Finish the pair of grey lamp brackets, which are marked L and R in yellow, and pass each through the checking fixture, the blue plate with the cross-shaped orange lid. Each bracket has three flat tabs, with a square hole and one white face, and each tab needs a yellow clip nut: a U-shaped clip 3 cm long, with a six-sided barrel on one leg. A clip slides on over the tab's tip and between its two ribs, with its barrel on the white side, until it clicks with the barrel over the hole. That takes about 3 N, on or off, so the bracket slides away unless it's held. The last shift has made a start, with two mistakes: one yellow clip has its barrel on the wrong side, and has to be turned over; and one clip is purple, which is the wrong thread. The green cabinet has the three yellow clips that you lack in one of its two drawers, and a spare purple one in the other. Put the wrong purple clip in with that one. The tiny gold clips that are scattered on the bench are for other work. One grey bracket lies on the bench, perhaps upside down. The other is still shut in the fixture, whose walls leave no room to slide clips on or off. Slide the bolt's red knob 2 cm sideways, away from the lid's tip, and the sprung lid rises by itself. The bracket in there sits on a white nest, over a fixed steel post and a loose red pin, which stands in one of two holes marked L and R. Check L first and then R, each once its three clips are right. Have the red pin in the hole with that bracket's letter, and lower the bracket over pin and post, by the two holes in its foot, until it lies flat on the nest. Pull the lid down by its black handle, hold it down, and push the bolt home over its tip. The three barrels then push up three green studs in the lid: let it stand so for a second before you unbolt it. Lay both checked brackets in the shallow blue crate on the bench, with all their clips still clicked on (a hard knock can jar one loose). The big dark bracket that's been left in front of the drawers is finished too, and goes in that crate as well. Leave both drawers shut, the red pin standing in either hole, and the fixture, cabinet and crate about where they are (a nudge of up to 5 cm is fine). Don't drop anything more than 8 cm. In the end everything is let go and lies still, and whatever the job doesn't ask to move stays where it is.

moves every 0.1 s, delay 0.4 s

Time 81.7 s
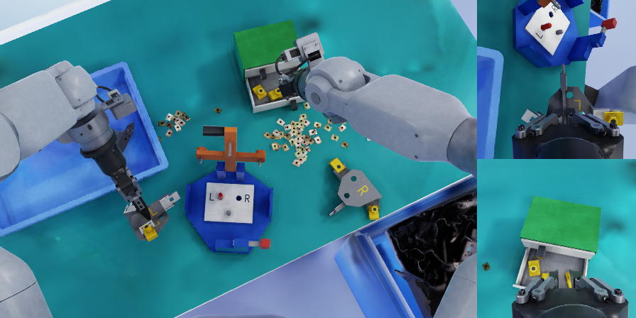C574 R528799380481588543589496546018e595681295 L459791302539572442540431440004e419664293

R507500501497494497500
R511502502497495497500
R509501502497495498500
R508501501496494499500e482490504
R506501502498496499500e481487504
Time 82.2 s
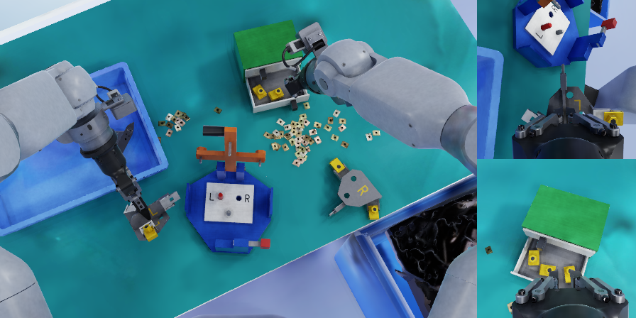C574 R530800379479592533582498557018e590677297 L459791302539572442540431440004e419664293

R507499504
R504500501
hold
hold
hold
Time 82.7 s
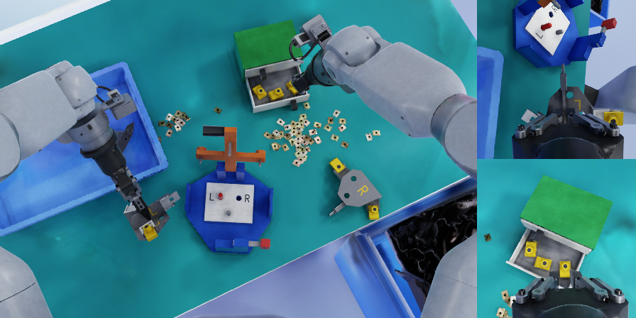C574 R533801379479594527577499564018e584674299 L459791302539572442540431440004e420664293

R499509503 L504501498500506501497
R496518506500499500500 L507501497499511503497
R495522504 L512501497499514503497
R497519504 L511502498500514503497
R500510503e490505504 L507501499500508501497
R501504501e493499502 L504500500
R502500501500500499481
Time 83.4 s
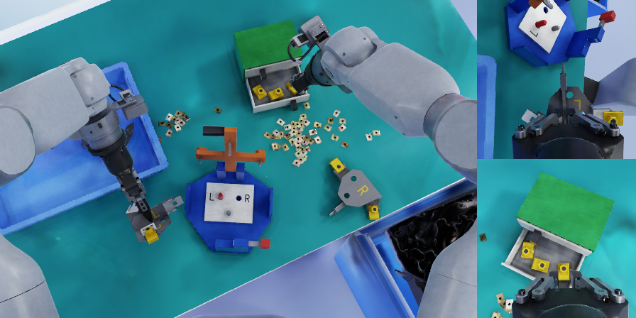C574 R532805381479594527576499565018e582676300 L460791301531572438536431437004e424664295

R501499501500500500481
R500499500500500500488
R501499501500500500488
R501500501500500500488
R501490500
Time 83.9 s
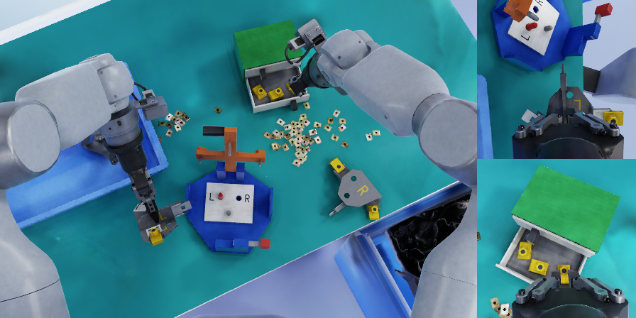C574 R532809382479594526576499565012e579679301 L463792301523573436530432434004e430664297

R501481500
R500469499
R500465495500501502490
R499476496
R499480488501500504490e510479490
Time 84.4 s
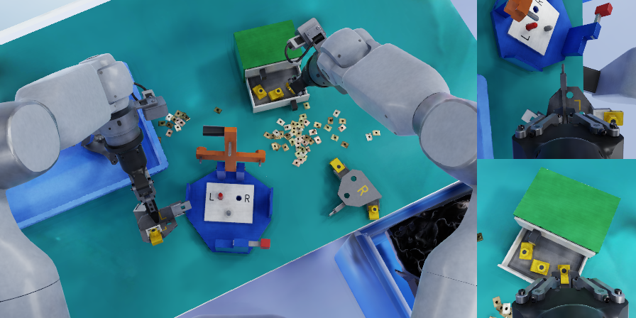C574 R532806382479594526576499565012e579677301 L463792301523573436530432434004e430664297

R497478478501500508490e518474485
R501473474502501509490 Le494502499
R501483480501501506490 Le494502499
R497485478501499505490
R494480475503499506490
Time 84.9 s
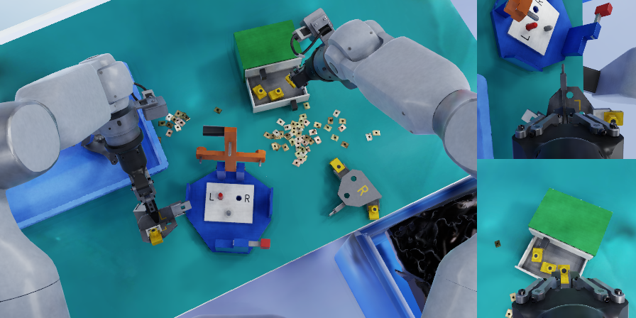C574 R530793378474592528576502565012e584667297 L463792301523573436530432434004e430664297

R495476472504499507490
R496485479502499505490
R496487478503498504490
R493483474506497505490
R491480468506496506490
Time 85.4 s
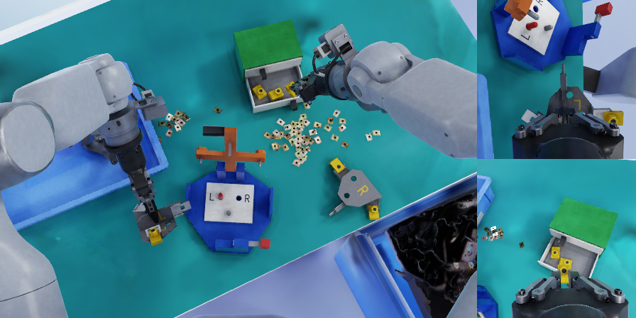C574 R529782368463587532576508565012e595658287 L462792301524573436530432434004e428665297

R494488477504497503490
R492489477506497502490
R489487472509496502490
R487486464508494503490
R491491476505496502490
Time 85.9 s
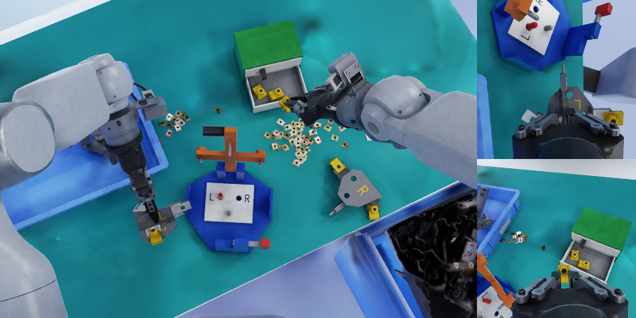C574 R525773356454580538572509569012e606654278 L463792301524573436530432434004e428665297

R490494478507495500490
R486493473511493498490
R486495470509493499490
R484498470510492498490
R482501471513490496490
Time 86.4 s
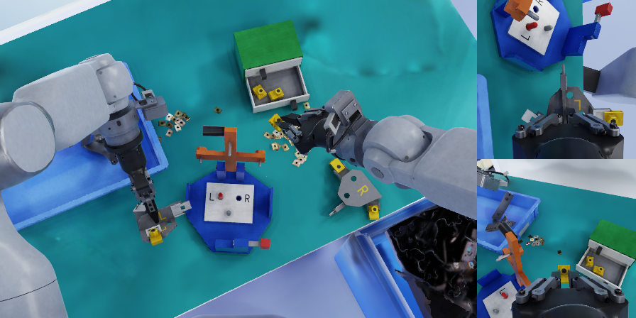C574 R519767344448572546565499576012e611651271 L463792301523573436530432434004e428665297

R486502476507493497490
R487506479506493496490
R484506479512490494490
R479511472512488492490
R480514473511488492490
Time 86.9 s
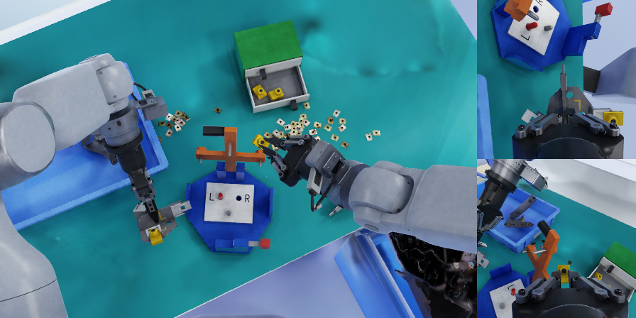C574 R511765331445566551554481582012e609650272 L463792301523573436530432434004e428665297

R480514477512487492490
R480515479511487492490
R481517481511487491490
R480517482511487491490
R481518483510487491490
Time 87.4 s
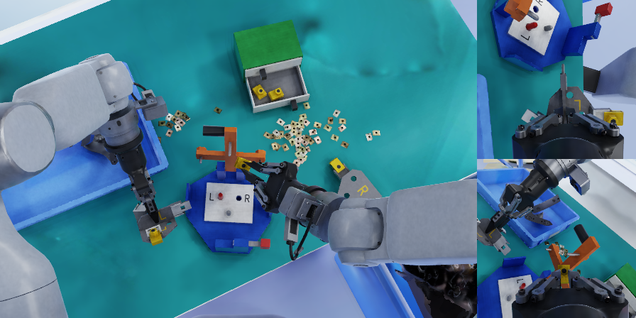C574 R502770322443561555532455583012e598650281 L463792301523573436530432434004e428665297

R481519485510487491490
R483518490510488492490
R485517493508489493490e487520513
R489514496506492494490e500521509
R493507498503497497490
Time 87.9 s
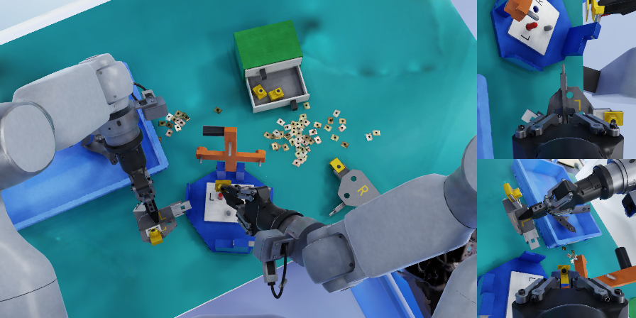C574 R493778314442561553507438578012e583654292 L463792301523573436530432434004e428665297

R494505497502497498490
R493506498503495498490e504512504
R494506498504495497490e509516504
R496505499502498498490
R495504498502498499490
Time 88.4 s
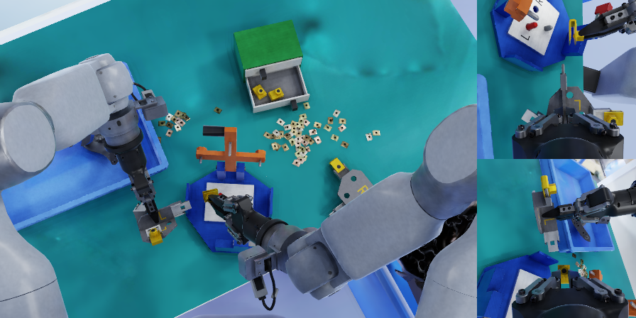C574 R488784311441562551489430571012e576662297 L463792301523573436530432434004e428665297

R496504499502497498490
R496504499502497498490e508511502
R496504499502497498490e511514502
R497502499
R498500500
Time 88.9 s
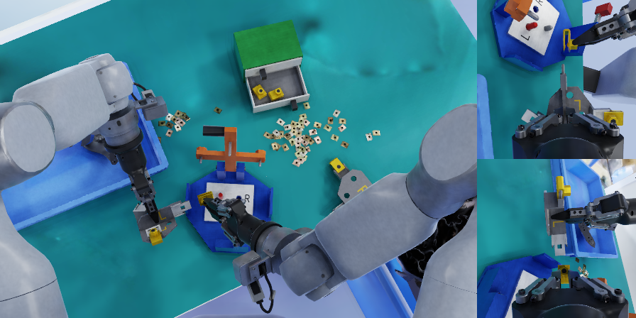C574 R485787310440562550481428567012e576666299 L463792301523573436530432434004e428665297

hold
hold
hold
hold
R497500500501500501490
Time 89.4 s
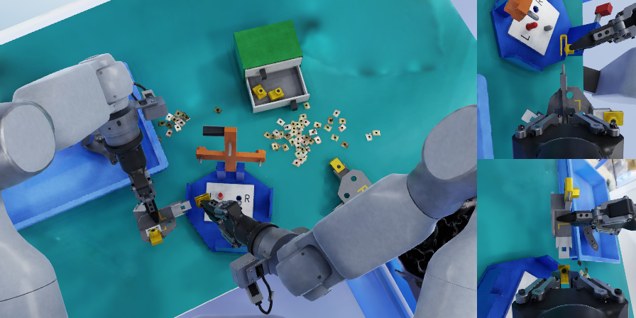C574 R484789310440563550477427565012e578669300 L463792301523573436530432434004e428665297

R494500500502499502490
R495499500
hold
R495499498e502506501
R491499496e501509502
R489499495
R490500495
R493500497
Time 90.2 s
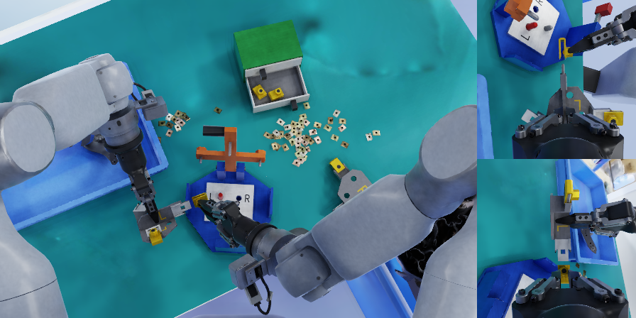C574 R482789310439561550478426563012e578672300 L463792301523573436530432434004e428665297

R494499497
R493499497
R492498497
R495499498
R495499498
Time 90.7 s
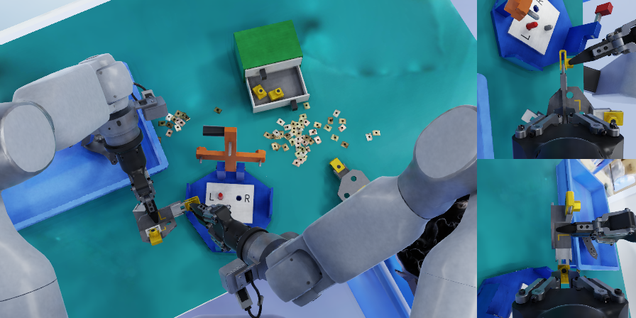C574 R479789308439561550478426563012e577674301 L462792301523573436530432434004e428665297

R494499498
R493499497
R494499498
R497499499
R498499499
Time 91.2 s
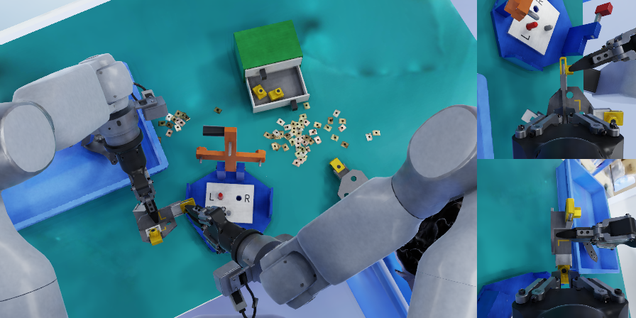C574 R476788307439561550478426563012e575675302 L462792301523573436530432434004e428665297

R498499499
R498499499
R498499499
R498499499
R498499499
R498499499
R498499499
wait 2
R499499500500500500514
R499499500500500500510
R499499500500500500508
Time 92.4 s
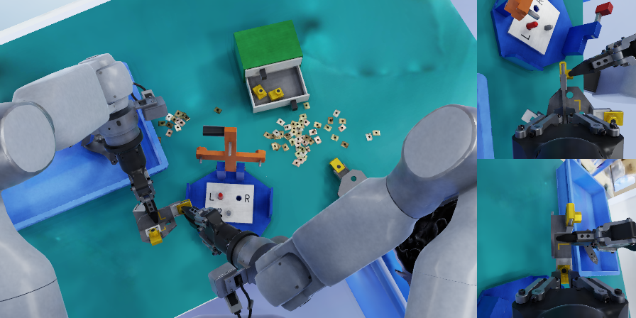C574 R475789307439561550478426563012e574676302 L462792301523573436530432434004e428665297

R503501501
R503501501
R503502500
R503502501
R503502501
R503502501
R516495497
R529488494
R526489495
R524489503501503503500
R527487510501505508500
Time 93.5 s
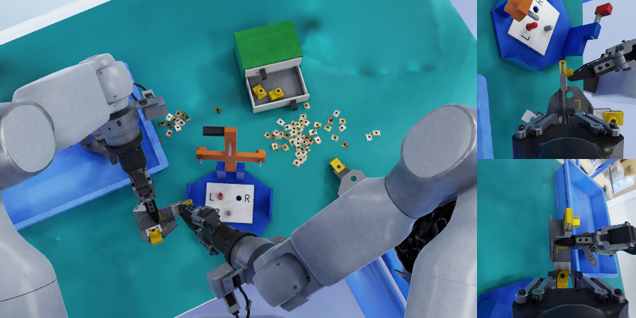C574 R474787306438561550478425563021e575676302 L463792301524573436530432434004e428665297

R530487517501509511500
R527486521502511514500
R525487520501511515500
R527489521501511515500e530514488
R526489524500511515500
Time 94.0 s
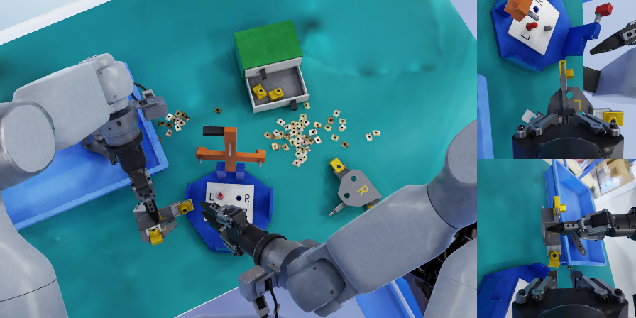C574 R486780307436554554488423562021e587672297 L463792301523573436530432434004e428665297

R526491524499511514500
R526490525499511515500
R525491524498510516500
R525492525497510515500
R525492525496510515500
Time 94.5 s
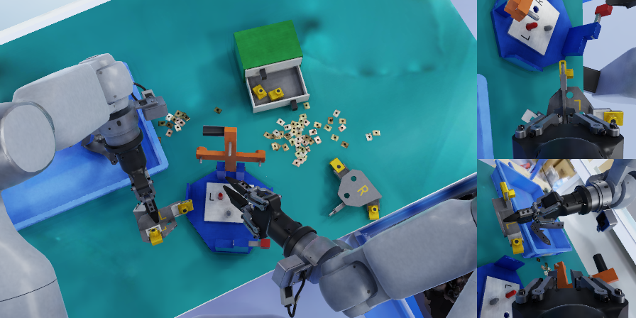C574 R498770319435531569525423559021e604679289 L463792301523573436530432434004e428665297

R523491526496509516500
R524492526496509516500
R523494526495509516500
R522495525494508516500
R521496525494507516500
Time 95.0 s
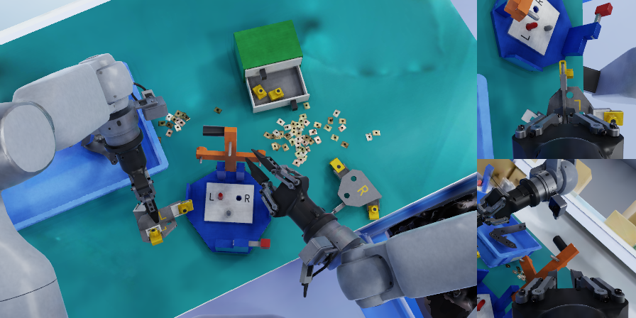C574 R508765329439517577553436556021e614684283 L463792301523573436530432434004e428665297

R521496526493507515500
R520498526492507515500
R519498525491506515500e514509485
R518501524490506514500e516511482
R519501525489507514500
